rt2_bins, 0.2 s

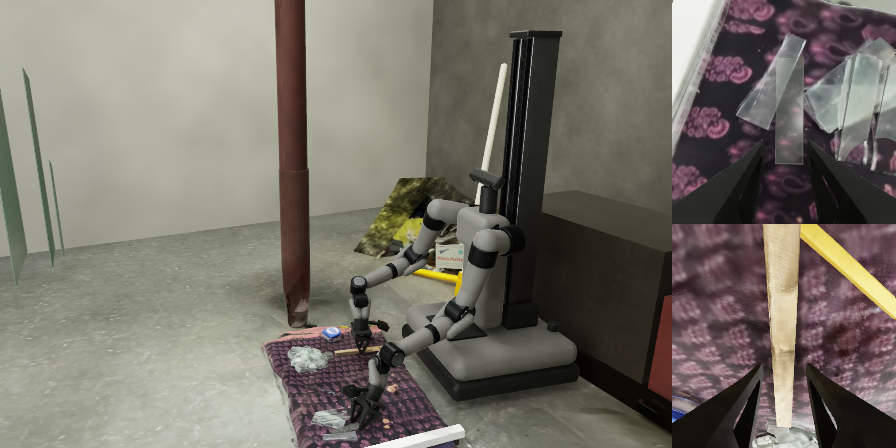R 391 -181 21, 1 0 -100, 8 100 0, 42. L 532 257 13, 52 19 -83, 33 -94 -1, 41. Camera 967 1696 1116, -24 -93 -29, -97 25 0

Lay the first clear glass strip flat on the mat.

0 127 128 126 128 128 128 137 128 128 128 128 128 128 138
